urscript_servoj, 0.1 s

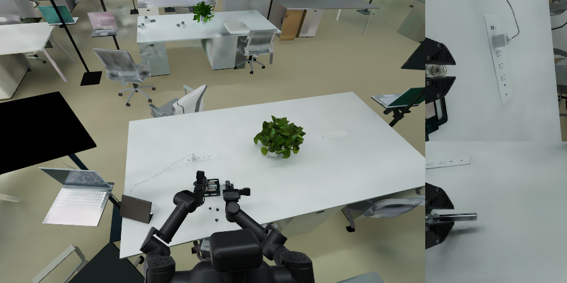R joints -33 -8 50 -73 -118 -44 -41, 616 -72 37, 71 0 -70, -70 -3 -71, 19. L joints -32 21 -38 -88 52 39 36, 640 106 105, 82 -9 -57, -11 -99 0, 18. Camera -50 78 1301, 65 -3 -76, -3 -100 2
servoj([-0.5749, -0.1333, 0.8795, -1.2755, -2.0562, -0.7649, -0.7206]) # right
rq_move(211) # right
servoj([-0.5632, 0.3615, -0.6642, -1.5374, 0.9139, 0.6768, 0.6344]) # left
rq_move(211) # left

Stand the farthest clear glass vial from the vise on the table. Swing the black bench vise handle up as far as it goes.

servoj([-0.5691, -0.2042, 0.8462, -1.2956, -2.1181, -0.6826, -0.6897]) # right
rq_move(192) # right
servoj([-0.5610, 0.3611, -0.6640, -1.5359, 0.9155, 0.6758, 0.6346]) # left
rq_move(255) # left
